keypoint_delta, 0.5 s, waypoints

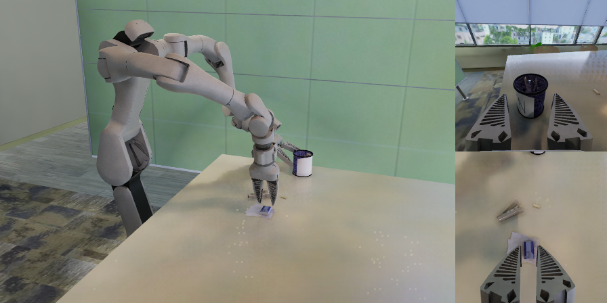R 143 787 1635, 9 97 24, 93 0 -37, 42. L 309 777 2025, 74 42 -52, -58 0 -82, 119. Camera 838, 0 34 94, 100 0 0

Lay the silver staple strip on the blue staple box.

R537484568503501498503501478 L500500500497500496503500504
